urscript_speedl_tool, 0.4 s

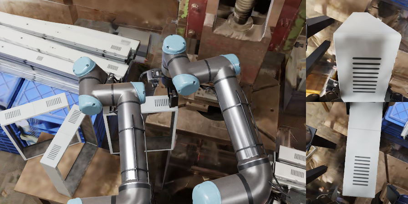R 66 1243 814, -1 100 0, -17 0 99, 87. L -95 1291 798, 46 89 3, -8 0 100, 72. Camera 1784, 0 84 54, 100 0 0

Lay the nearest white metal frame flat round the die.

speedl(in_tool([0.010, -0.002, 0.004, 0.00, 0.01, 0.02]), a=5) # right
rq_move(0) # right
speedl(in_tool([0.000, 0.000, 0.000, 0.00, 0.00, 0.00]), a=5) # left
rq_move(95) # left
